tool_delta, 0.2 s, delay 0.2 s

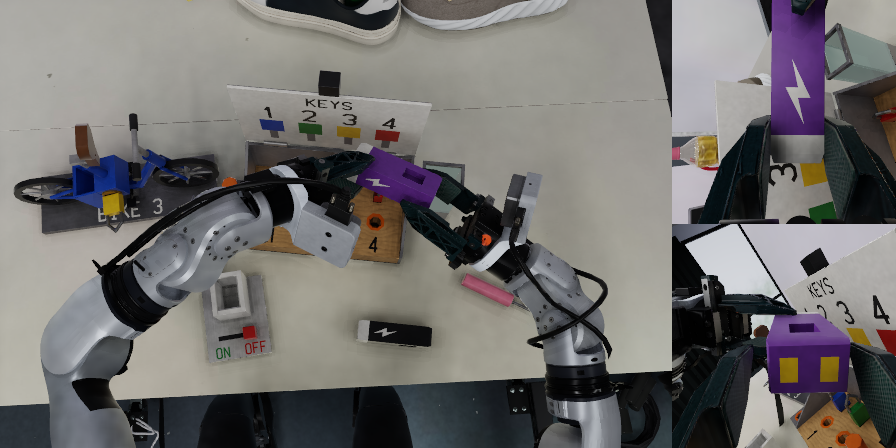R 88 612 204, -81 -23 54, 37 52 77, 56. L 28 606 225, 79 43 43, -21 86 -46, 26. Camera 835, 0 96 27, 100 0 0

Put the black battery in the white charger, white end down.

R501500492500500499504 L501500500500500500474
